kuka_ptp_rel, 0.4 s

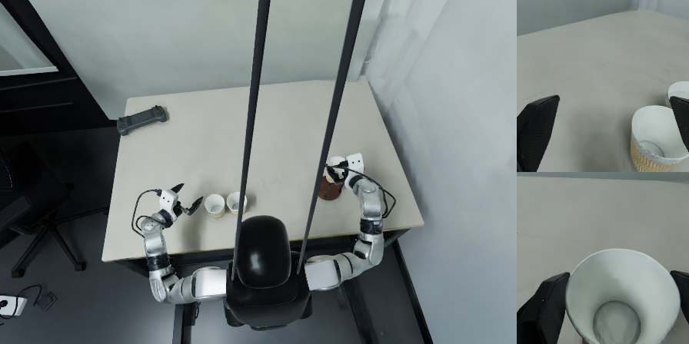R joints -27 -58 -22 -2 45 59 25, 368 -282 176, 88 24 -40, 25 -97 -4, 71. L joints -10 49 26 -5 -36 30 -54, 317 221 160, 76 -62 -20, -63 -77 1, 82. Camera -131 16 1049, 49 -2 -87, -8 -100 -2

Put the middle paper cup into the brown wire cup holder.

R: PTP_REL {A1 5.29, A2 6.17, A3 3.67, A4 3.80, A5 -5.93, A6 -11.99, A7 1.96}
R: GRIP(69.5)
L: GRIP(82.0)
